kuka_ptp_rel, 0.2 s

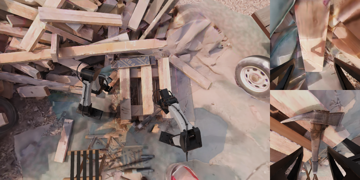R joints 35 93 58 -56 0 66, 218 -195 62, -1 0 -100, -52 -86 1, 64. L joints 2 144 27 57 7 21, 295 339 -169, 49 -11 -86, -34 -94 -8, 98. Camera 50 -18 1168, 20 6 -98, 31 -95 0

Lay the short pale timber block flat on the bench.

R: PTP_REL {A1 -0.01, A2 1.09, A3 -2.07, A4 3.30, A5 -0.02, A6 0.09}
R: GRIP(63.6)
L: PTP_REL {A1 3.77, A2 0.99, A3 5.93, A4 -9.30, A5 5.31, A6 4.65}
L: GRIP(98.2)
